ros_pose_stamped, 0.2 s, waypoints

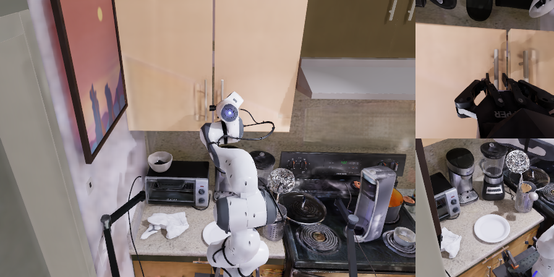R 560 100 734, 93 12 -34, -13 99 0, 36. Camera -934 46 1397, 87 7 -49, 8 -100 0
pose: {position: {x: 0.5600, y: 0.0999, z: 0.7343}, orientation: {x: -0.051, y: 0.817, z: 0.037, w: 0.573}}
gripper: {position: 0.0363}

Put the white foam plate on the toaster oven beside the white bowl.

pose: {position: {x: 0.5454, y: 0.0991, z: 0.7344}, orientation: {x: -0.057, y: 0.819, z: 0.035, w: 0.569}}
gripper: {position: 0.0357}
